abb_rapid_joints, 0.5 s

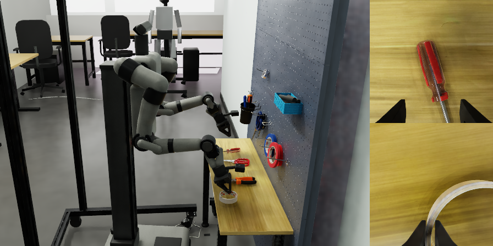R joints 24 5 1 -121 0 73 0, 439 -207 45, 41 -2 -91, -8 -100 -1, 7. L joints 22 19 16 -130 16 75 -4, 449 307 116, 51 4 -86, 8 -100 0, 39. Torso joints 640. Base. Camera 361 -1696 907, -7 94 -34, 100 8 0
T_ROB_R: MoveAbsJ [24.0,4.7,1.5,-121.3,-0.4,73.1,0.3], vmax, fine, tool0;
T_ROB_R: g_MoveTo 6.6;
T_ROB_L: MoveAbsJ [22.0,19.5,15.6,-130.3,15.8,75.4,-3.7], vmax, fine, tool0;
T_ROB_L: g_MoveTo 39.3;
Set_torso [640.0];
Set_base [0.0,0.0,0.0];

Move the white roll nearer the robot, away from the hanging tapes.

T_ROB_R: MoveAbsJ [26.4,3.8,1.1,-121.9,-4.7,72.1,-1.6], vmax, fine, tool0;
T_ROB_R: g_MoveTo 0.0;
T_ROB_L: g_MoveTo 39.5;
